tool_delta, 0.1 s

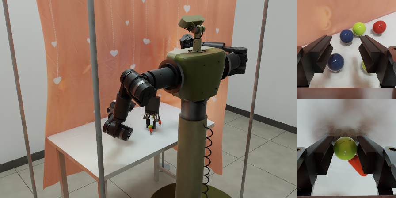R 17 836 1769, -5 98 -17, 87 -4 -50, 33. L -236 796 1921, -22 57 79, 97 0 26, 40. Camera 863, 0 34 94, 100 0 0

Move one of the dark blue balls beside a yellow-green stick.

R496505503500499499492 L501501501501499500503
